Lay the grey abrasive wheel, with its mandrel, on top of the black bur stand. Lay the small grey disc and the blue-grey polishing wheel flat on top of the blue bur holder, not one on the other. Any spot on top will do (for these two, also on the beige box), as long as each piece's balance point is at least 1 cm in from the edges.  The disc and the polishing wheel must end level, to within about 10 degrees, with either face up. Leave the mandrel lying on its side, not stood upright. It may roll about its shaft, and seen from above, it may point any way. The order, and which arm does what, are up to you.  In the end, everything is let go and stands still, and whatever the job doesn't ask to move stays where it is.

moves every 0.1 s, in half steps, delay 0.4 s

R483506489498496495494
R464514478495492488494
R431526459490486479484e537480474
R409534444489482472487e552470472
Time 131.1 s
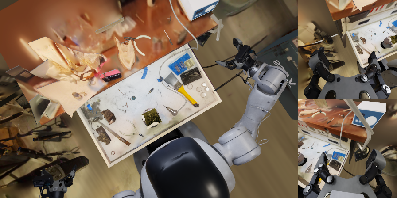C588 R585751320425527561562497578121e617773216 L404748190490558581599498514120e469751105

R393542432487478467478
R388542429486476466485
R384538427487476467477e558460536
R386538428487476467485e569448563
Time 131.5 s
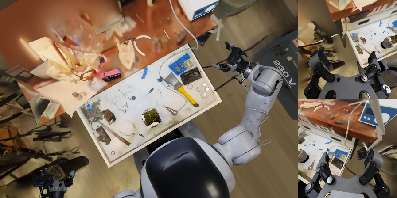C588 R574756314425540553556494583105e622770214 L404748190490558581599498514120e469751105

R388546424486472464477
R389544427486472464484
R390544430487474467477e513432658
R391544431490474466484e477438667
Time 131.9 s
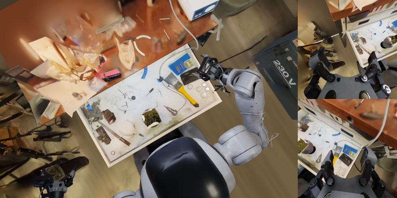C588 R551764300430561538543493590078e630764221 L404748190490558581599498514120e469751105

R402554436490474462477
R395550437488474465484
R383546433489484477486e376488611
R390550439494494481493e383474592
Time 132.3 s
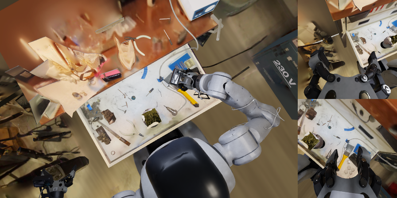C588 R530775285443580519526496596051e630756245 L404748190490558581599498514120e469751105

R396558440497502483500
R397560438498508486500
R397566429497510487500e372510515
R400570431497510487500
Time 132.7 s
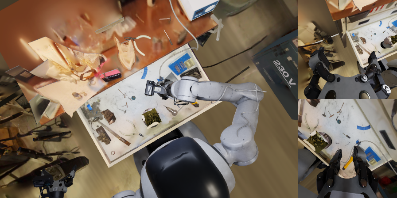C588 R510787272459591507517500599031e609754266 L404748190490558581599498514120e469751105

R404572432497510487500
R405576431495512488500
R410574433496510489500e385500466
R417570437496510489500e392492462
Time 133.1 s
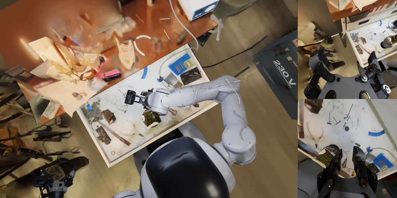C588 R490801261469595509526499596031e585755271 L404748190490558581599498514120e469751105

R438550458500508491500
R456534467498506495500
R478518480
R494506490e487492498
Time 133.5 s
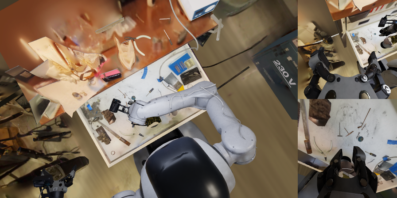C588 R473816249477597509535499594031e565757265 L404748190490558581599498514120e469751105

Re495492506
hold
hold
hold
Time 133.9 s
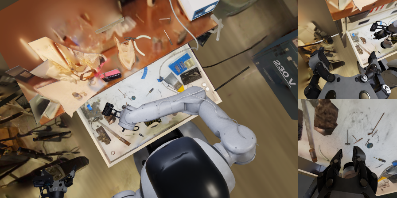C588 R467820245480598508538500593031e555757260 L404748190490558581599498514120e469751105

hold
R496518503
R492536507
R495544502
R499542497
R501532494e495500497
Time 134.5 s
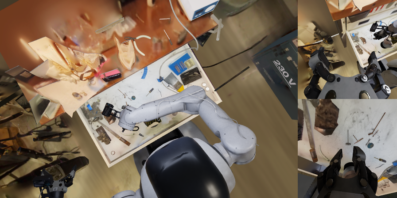C588 R466821246480597509538499593031e555756260 L404748190490558581599498514120e469751105

R501524494e493496501
R499510502
hold
hold
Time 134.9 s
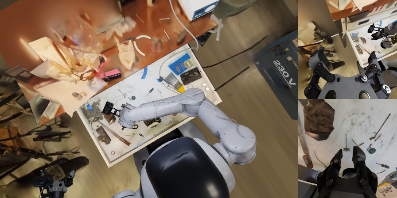C588 R466829246480598508538500593031e555758258 L404748190490558581599498514120e469751105

hold
hold
hold
R498500499500500500470
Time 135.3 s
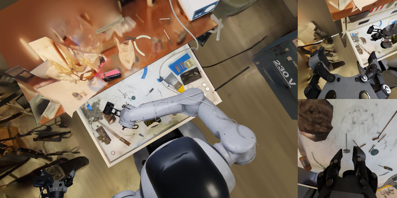C588 R466831247480598509538499593031e554758258 L404748190490558581599498514120e469751105

R498500499500500500470
R500500500500500500481
R500500500500500500481
R500500500500500500481
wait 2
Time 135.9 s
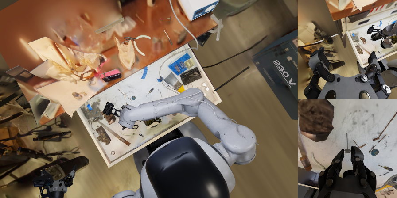C588 R466831247480598509538499593020e555757259 L404748190490558581599498514120e469751105

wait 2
R504476502
R507454504
R522426524500496500490
R536410545500492500490
R557424579502478501490
R573448596502466501490e588446579
R596476599502472501490e608448571
R607486595504476500490
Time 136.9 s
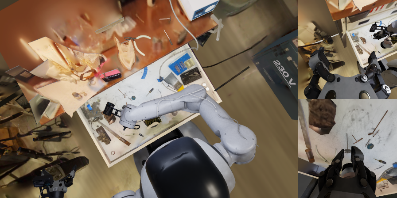C588 R470818249481598507534500594020e560752266 L404748190490558581599498514120e469751105

R622498578503478499490
R624500570503478499490
R627502563501478498490
R626502560500480500490
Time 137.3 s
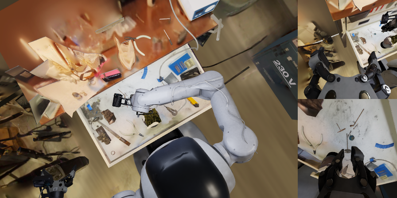C588 R487811265479598502510500599020e577744278 L404748190490558581599498514120e469751105

R629504559502482501490
R631506556503482499490
R633508552502482496490
R633510550501482498490
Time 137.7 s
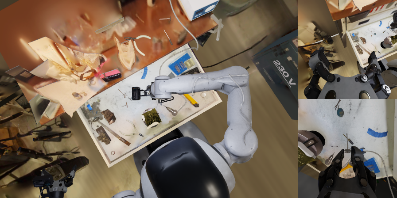C588 R511811277478598498491500600020e601738280 L404748190490558581599498514120e469751105

R633512550501480498490
R636514549502478496490
R634518549502482496490
R634520549500486496490
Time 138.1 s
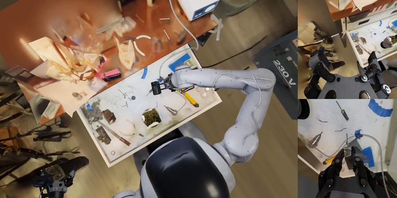C588 R535812287477597495475499597020e622729275 L404748190490558581599498514120e469751105

R607534537499494497490
R577548529
R540550509
R519546503
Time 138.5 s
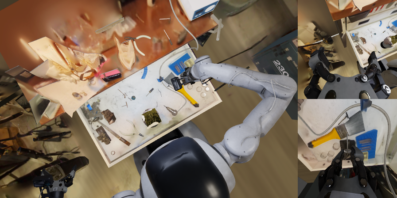C588 R560815295479597492458499591020e635723268 L404748190490558581599498514120e469751105

R503536499
R501528498
R501516498
R501506498
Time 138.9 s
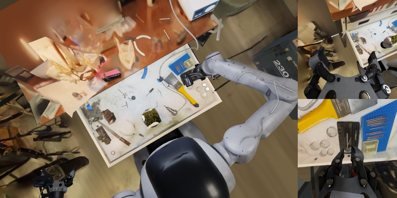C588 R570824299479598492459499591020e638722265 L404748190490558581599498514120e469751105

hold
hold
R502502501501502498514 L507516512496504503492
R502502501501502498511 L514532525492508503492
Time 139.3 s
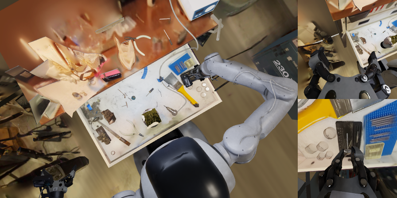C588 R570827299480598492459499591020e637723266 L404748190490558581599498514120e469751105

R498480499500500500509 L529556550487516505479e487484489
R498458499 L539576566483522507483e478478487
R513424509 L550596571476528508469
R528402516 L550600574474528507478
R558402531507510490513 L550596578475532510465e429486516
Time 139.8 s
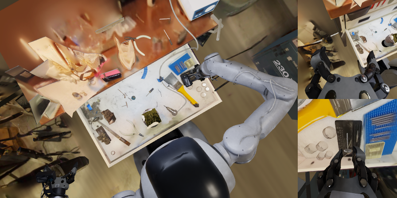C588 R570826298480598491459500591030e638722265 L405754195491562578600502510108e467751106

R583412539510520480513 L547598577475532510475e414476520
R597436539511522478521 L544606564468534511466
R597456539511520478514 L541604561467538513477
R578472527508516484513 L534596553464540514483
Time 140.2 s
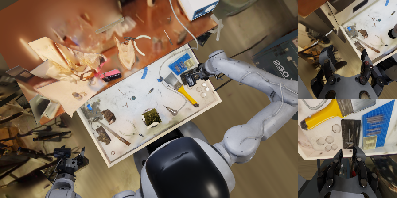C588 R575810300483598492461501592034e642717261 L414774209500575567599509490070e457749108

R554480522505512489507 L527590545462542514494
R530490512504508493500 L516582535461544516493e412482601
R512496508 L513576529463544517495e436498607
R503498504 L505568518462542519493
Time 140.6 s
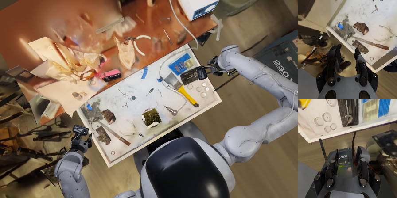C588 R593801306496600499474500596056e647711255 L422795221508589546592512462034e439746118

R504496502 L506562519463540515495
R504496502 L505548516474530512495
R503498504 L504534511480522508500e483494556
L500518504488512505500e480484530
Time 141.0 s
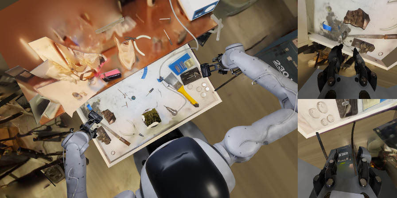C588 R597800307499600500476500597060e648711254 L425812226505599516574506433027e426745137

L496504503
hold
hold
hold
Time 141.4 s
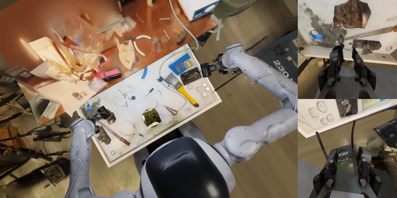C588 R597800307499600501477499597060e648710254 L426819228501600500561500421022e425748149

L497514492
L498528486
L502540479
L503542481e489484490
L504536487e483478498
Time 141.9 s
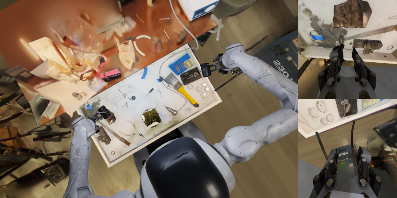C588 R597800308500600501477499597060e648710254 L426820228500600500561500421022e424747150

L495528491
L496516498
L501506498
hold
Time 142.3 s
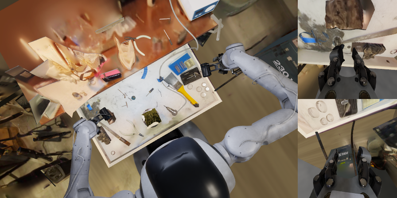C588 R597800308500600501477499597060e648710254 L426828225500600500561500421022e424747149

hold
hold
hold
hold
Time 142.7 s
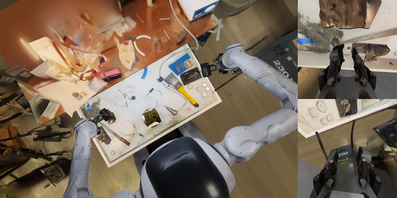C588 R597800308500600501477499597060e648710254 L425829224500600500561500421022e423746149

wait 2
L502502501500500500477
L502502501500500500477
L503506499500500500489
L501508498e484480505
L501510498e482476509
L492506498
L495502502
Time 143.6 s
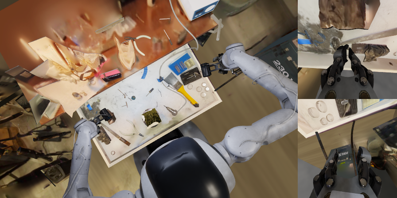C588 R597800308500600501477499597060e648710254 L426830224500600500561500421000e423745149

L496500500
hold
hold
hold
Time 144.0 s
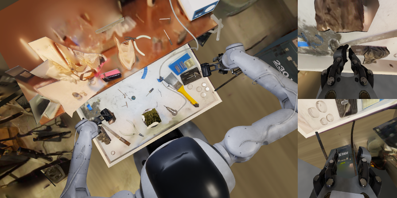C588 R597800308500600501477499597060e648710254 L426831224500600500561499421000e421743150

L497502501
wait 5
L502502501
L500504500
hold
hold
hold
hold
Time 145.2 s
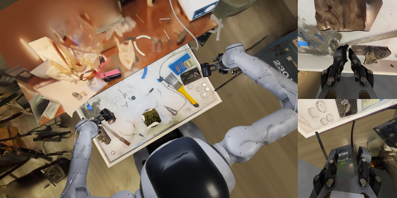C588 R597800308500600501477499597060e648710254 L426832224500600500561500421000e421743150

hold
L500504500
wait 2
L502502496
L502502496
L502502496
L502502496
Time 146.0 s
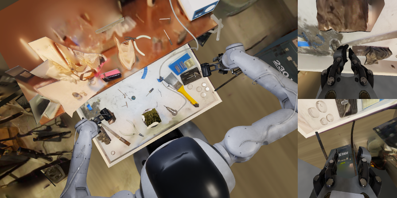C588 R597800308500600501477499597060e648710254 L426832225500600500561500421000e421744151

L502502496
L502502496
L502502496
L502502496
L502502496
L502502496
L502502496
L498502499
L496502503
L493502505
L493502505
L494502504e488484510
L494504504e487482509
L495502497
L496498496
L499496493500500500514
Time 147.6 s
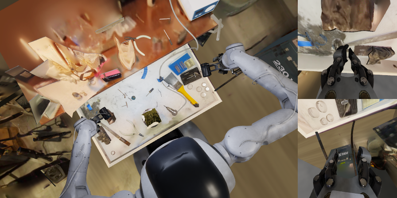C588 R597800308500600501477499597060e648710254 L424832227500600501561500421000e421743152

L499492493500500500507
L501494494500500500515
L500496496500500500510e490484502
L501498498500500500508e492484503
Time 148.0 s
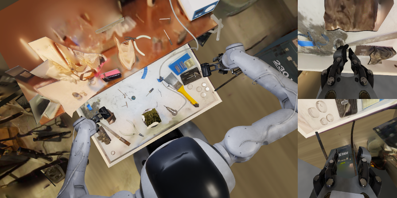C588 R597800308500600501477499597060e648710254 L424832226500600500561500421002e420741153

hold
hold
hold
hold
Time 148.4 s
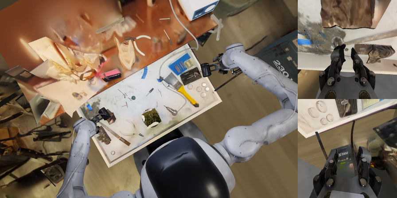C588 R597800308500600501477499597060e648710254 L424831225500600500561500421016e419740153

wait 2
L495500502
L492502503
L491502500
L493504501
L494506499
L494506499e495490506
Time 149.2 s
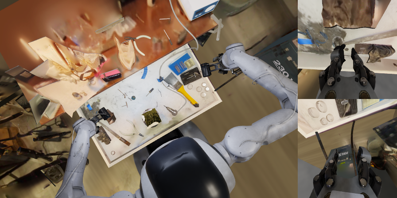C588 R597800308500600501477499597060e648710254 L423831226500600500561500421017e418739153

L495508497e494488508
L496510496
L496508494
L496508494
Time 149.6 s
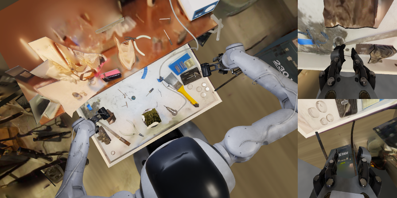C588 R597800308500600501477499597060e648710254 L423831226500600501561500421017e418739153

L497508492
L497508492
L497508492
L497508492
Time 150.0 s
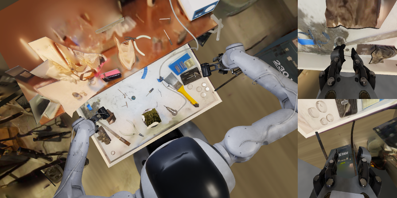C588 R597800308500600501477499597060e648710254 L423832227500600501561501421017e417738154

L497508492
L497508492
L497508492
L497508492
L497508492
L497508492
L497508492
L501506494
L505506494
L506506492
L510506489
L511506487
L509506487
L505506489
L504506491e496492503
L504506491e496492503
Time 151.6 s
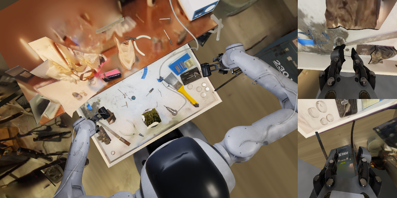C588 R597800308500600501477499597060e648710254 L423831227500600501562501421017e417738154

L504506491
L504506493
L504506493
L504506493
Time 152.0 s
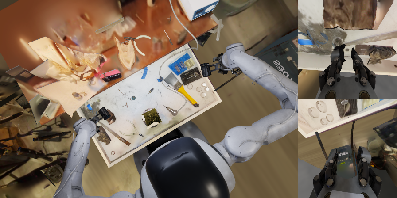C588 R597800308500600501477499597060e648710254 L424831226500600501562501421017e417737154

L504506493
L503506495
L503506495
L504506493
L503506495
L503506495
L504506493
L503502495
L502498496
L501494498
L499494502
L496494504
L495496506
L497498505500500500506
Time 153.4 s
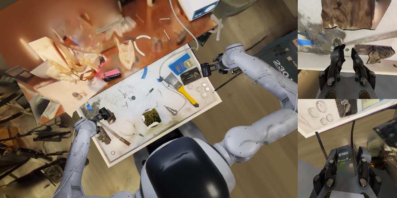C588 R597800308500600501477499597060e648710254 L424831225500600500562500421017e417736154

L497498505500500500506
L498498504e495490506
L496498503e496490504
L495498502
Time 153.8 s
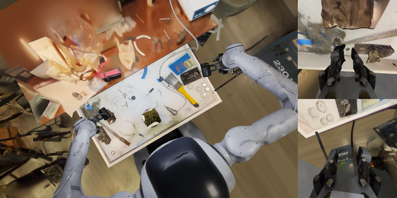C588 R597800308500600501477499597060e648710254 L424831226500600500561500421019e416736154

hold
hold
hold
hold
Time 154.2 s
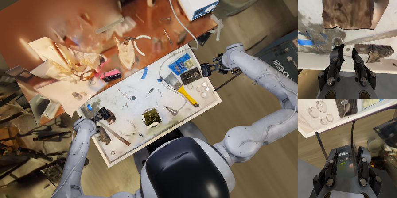C588 R597800308500600501477499597060e648710254 L424831226500600500561500421022e416735155

hold
hold
L499504502
L499508502
